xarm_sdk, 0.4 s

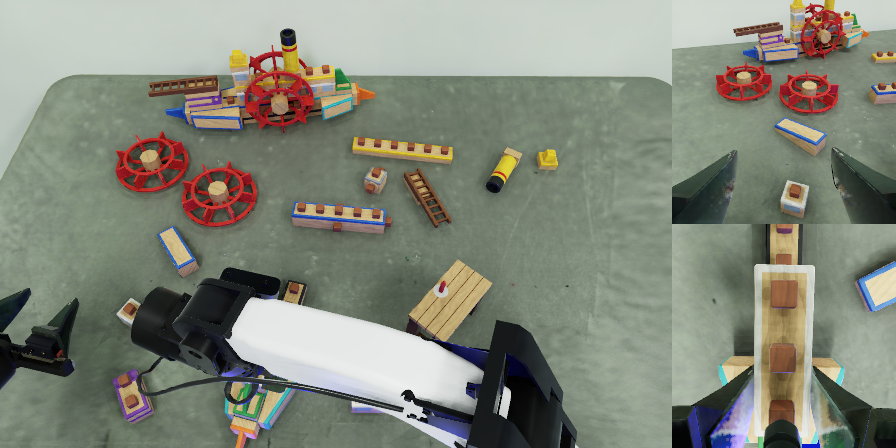R 212 93 82, 24 -5 -97, -24 -97 -1, 31. L 245 330 187, 91 -20 -36, -21 -98 1, 59. Camera -7 -8 715, 57 0 -82, 1 -100 0
right.set_servo_cartesian([211.6, 93.0, 82.3, -179.7, -14.4, -13.7])
right.set_gripper_position(303)
left.set_servo_cartesian([245.5, 330.5, 187.3, 178.4, -68.8, -10.6])
left.set_gripper_position(574)

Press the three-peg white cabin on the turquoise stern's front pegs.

right.set_servo_cartesian([211.2, 93.9, 80.8, -179.3, -14.8, -13.8])
right.set_gripper_position(0)
left.set_servo_cartesian([245.5, 330.3, 187.5, 178.5, -68.9, -10.7])
left.set_gripper_position(584)
